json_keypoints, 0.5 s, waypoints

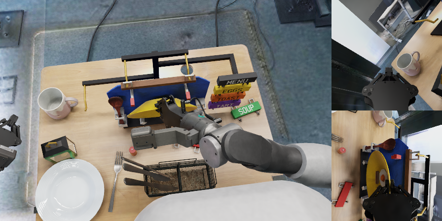R 365 26 239, 63 42 -65, 70 6 71, 4. L 402 422 203, 92 -34 -18, -36 -62 -70, 0. Camera 96 43 912, 36 -5 -93, -13 -99 0
{"right": {"points": [290.0, -25.0, 317.7, 357.0, 25.2, 231.0, 373.7, 26.6, 248.0]}, "left": {"points": [290.7, 462.6, 224.1, 398.1, 416.1, 195.7, 405.3, 428.4, 209.7]}}

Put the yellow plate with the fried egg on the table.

{"right": {"points": [283.7, -23.7, 347.6, 347.3, 26.9, 258.8, 362.1, 27.8, 272.2]}, "left": {"points": [290.7, 462.5, 224.0, 398.1, 416.0, 195.7, 405.3, 428.4, 209.7]}}
